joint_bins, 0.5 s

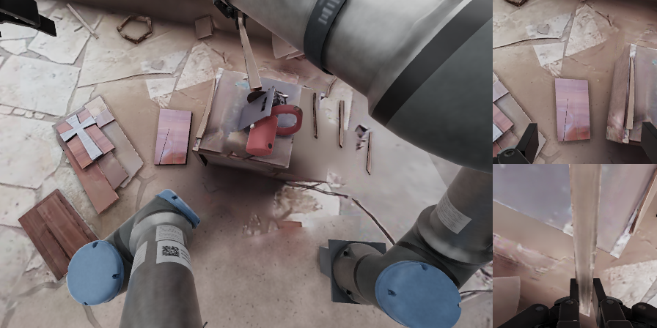R joints -49 -121 -68 -76 87 206, 651 65 415, 11 3 -99, -24 97 0, 14. L joints -44 -54 -111 -84 69 40, 378 371 610, 49 -1 -87, 2 -100 3, 87. Camera 107 4 841, 29 4 -96, 6 -100 -3

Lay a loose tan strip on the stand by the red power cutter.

134 132 123 127 124 166 0 128 128 128 128 128 128 253
